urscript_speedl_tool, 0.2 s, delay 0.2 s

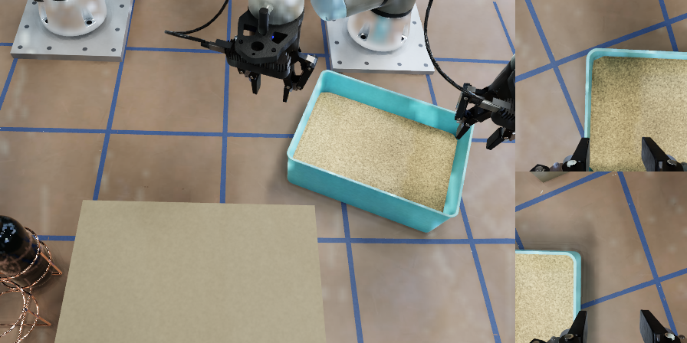R 60 602 509, 5 100 -2, -94 5 33, 50. L 397 601 427, -5 100 2, -94 -6 32, 49. Camera 809, 5 86 50, 100 -6 0

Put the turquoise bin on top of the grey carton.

speedl(in_tool([-0.047, -0.035, 0.092, -0.01, 0.00, 0.01]), a=5) # right
rq_move(115) # right
speedl(in_tool([-0.013, -0.021, 0.072, -0.01, 0.00, 0.01]), a=5) # left
rq_move(113) # left
